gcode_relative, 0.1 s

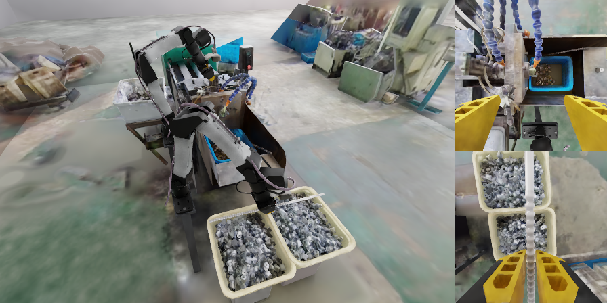R 308 -426 781, 33 -7 -94, -9 -100 5, 11. L 272 274 1058, 48 -1 -88, 0 -100 1, 94. Camera 0 -864 1490, 24 73 -64, 95 -31 0

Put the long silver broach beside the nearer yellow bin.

T1 G91 G1 X-4.1 Y-9.6 Z-24.9 A0.2 B-0.3 C0.1 S4.5
